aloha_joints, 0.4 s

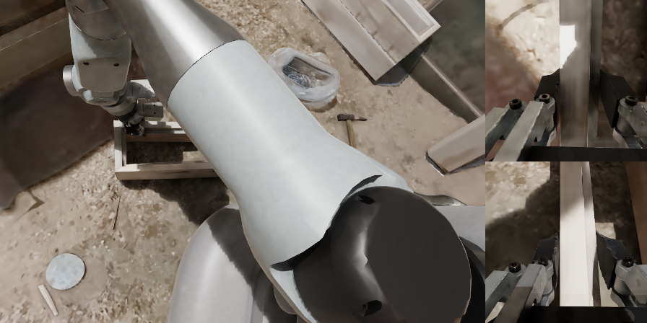R joints -37 83 -37 64 -9 -7 -43, 259 234 111, -15 72 -68, 97 24 4, 30. L joints 154 43 -34 -73 -62 -22 11, 315 453 115, 9 -24 -97, -97 -25 -2, 31. Camera -17 368 991, 32 -22 -92, 14 -95 28
[2.683, 0.743, -0.594, -1.269, -1.077, -0.391, 0.187, 0.33, -0.652, 1.452, -0.647, 1.121, -0.162, -0.126, -0.747, 0.33]

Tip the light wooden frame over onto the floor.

[2.741, 0.745, -0.625, -1.216, -1.090, -0.444, 0.203, 0.00, -0.637, 1.462, -0.675, 1.092, -0.141, -0.114, -0.726, 0.00]
